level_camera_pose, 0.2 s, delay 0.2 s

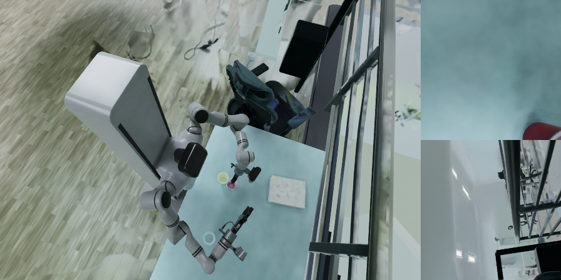R 195 1162 141, 63 -11 77, -5 98 18, 64. L 154 1380 350, -9 99 -12, -60 -15 -79, 30. Camera 1454, 0 91 41, 100 0 0
R549790285563489577495598518064 L539845337491599488440485421030

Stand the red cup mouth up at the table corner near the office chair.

L538845337491599488441485421020
